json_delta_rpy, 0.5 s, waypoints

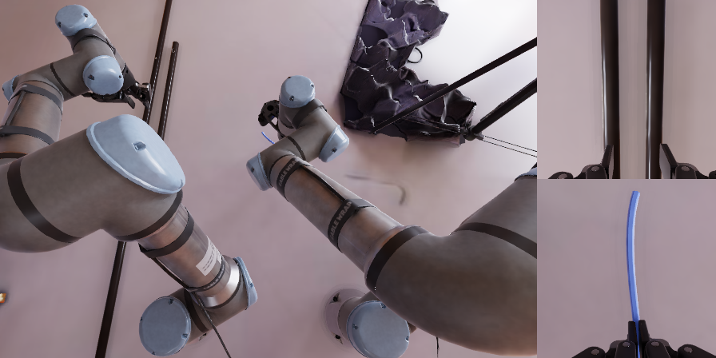R 485 -47 77, 0 0 -100, 75 -67 0, 5. L 624 439 129, 0 0 -100, 0 100 0, 44. Camera 112 2 871, 33 1 -94, 2 -100 -1

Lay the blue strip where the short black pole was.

{"right": {"position": {"x": 122.1, "y": 147.4, "z": -35.0}, "grip": 0.00}, "left": {"position": {"x": -0.3, "y": 0.5, "z": -0.1}, "rotation": {"roll": -0.4, "pitch": -0.1, "yaw": -0.2}}}
